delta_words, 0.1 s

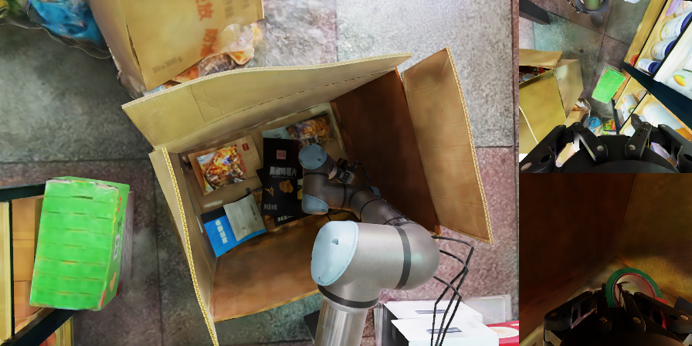R 387 1287 -62, 52 81 -28, -47 -1 -88, 25. L -336 530 -433, -18 89 41, -94 -2 -35, 87. Camera 1352, 8 100 -2, 100 -8 0

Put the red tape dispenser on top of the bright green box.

R left 9 up 61 away 6 ccw 2 close 25
